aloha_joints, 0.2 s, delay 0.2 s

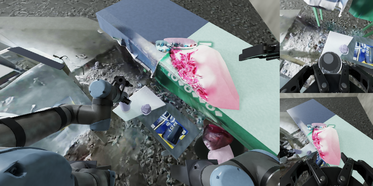R joints -71 -52 -112 -77 81 16, 370 -363 593, 50 1 -87, 1 -100 -1, 87. L joints -94 -96 -143 -13 82 24, 410 104 201, 30 -17 -94, -50 -87 0, 66. Camera 73 9 917, 46 -1 -89, -1 -100 0
[-1.640, -1.671, -2.500, -0.226, 1.427, 0.425, 0.76, -1.247, -0.913, -1.952, -1.351, 1.422, 0.272, 1.00]

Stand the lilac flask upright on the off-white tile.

[-1.636, -1.683, -2.505, -0.211, 1.425, 0.428, 0.30, -1.247, -0.913, -1.952, -1.351, 1.422, 0.272, 1.00]
